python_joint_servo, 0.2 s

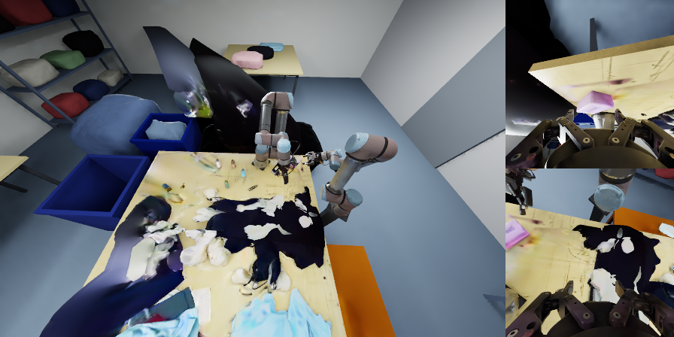R joints 121 -121 128 -108 -79 83, 182 -69 250, 6 24 -97, 76 61 20, 88. L joints -72 -75 141 -152 -34 -95, -224 -61 70, 30 -77 -56, 93 36 0, 88. Camera 751 66 1152, -46 -34 -82, -59 80 0
right.servo_j([2.108, -2.106, 2.233, -1.884, -1.386, 1.443])
right.gripper.move(0.088)
left.servo_j([-1.249, -1.316, 2.466, -2.645, -0.600, -1.650])
left.gripper.move(0.088)

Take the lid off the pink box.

right.servo_j([2.322, -2.090, 2.290, -1.929, -1.411, 1.801])
